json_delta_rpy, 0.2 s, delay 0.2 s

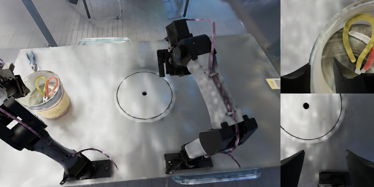R 298 -167 286, 51 4 -86, 2 -100 -3, 73. L 372 529 152, 75 2 -66, 5 -100 3, 29. Camera -118 -16 835, 52 -3 -85, -9 -100 -2

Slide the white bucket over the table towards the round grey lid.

{"right": {"position": {"x": 6.1, "y": 24.6, "z": -4.3}, "rotation": {"roll": 0.0, "pitch": -1.3, "yaw": -0.3}, "grip": 0.79}, "left": {"position": {"x": 1.0, "y": -19.6, "z": 0.4}, "rotation": {"roll": 0.0, "pitch": 0.1, "yaw": 0.0}, "grip": 0.32}}
